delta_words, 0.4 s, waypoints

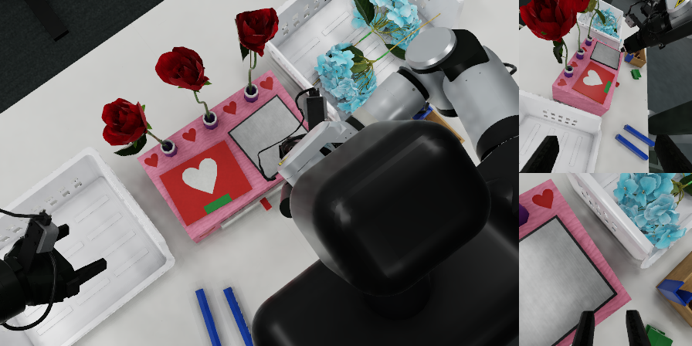R 104 1206 285, 7 89 45, 99 -10 5, 30. L -291 1030 72, 66 58 48, 73 -35 -59, 91. Camera 1354, 0 98 19, 100 0 0

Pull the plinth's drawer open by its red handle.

R left 61 down 24 near 133 tipaway 1 ccw 31 tipleft 6 open 1 L right 0
